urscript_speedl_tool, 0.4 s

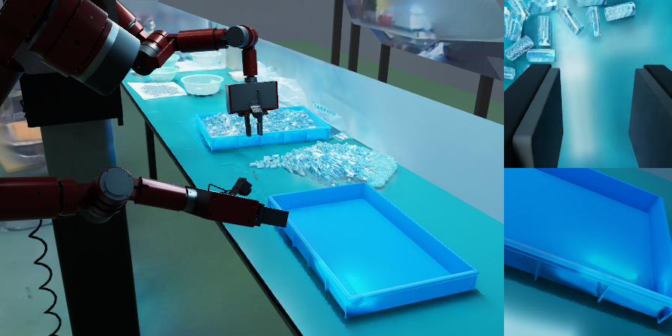R 27 430 798, 86 37 34, 46 -31 -83, 78. L 7 493 1443, 7 98 -19, -96 1 -28, 25. Camera 584, 0 39 92, 100 0 0

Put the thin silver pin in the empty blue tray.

speedl(in_tool([0.000, 0.000, 0.000, 0.00, 0.00, 0.00]), a=5) # right
rq_move(2) # right
speedl(in_tool([0.205, 0.051, 0.096, -0.09, 0.19, 0.29]), a=5) # left
rq_move(189) # left
